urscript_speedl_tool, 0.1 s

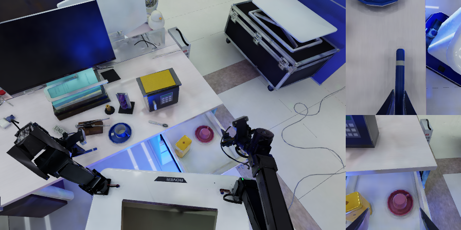R 266 732 352, -34 50 80, 92 1 39, 55. L -407 821 267, 45 89 10, 45 -14 -88, 10. Camera 873, 2 87 50, 100 -2 0

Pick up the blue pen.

speedl(in_tool([0.000, 0.000, 0.000, 0.00, 0.00, 0.00]), a=5) # right
rq_move(96) # right
speedl(in_tool([-0.084, -0.004, 0.041, 0.00, 0.34, 0.40]), a=5) # left
rq_move(255) # left
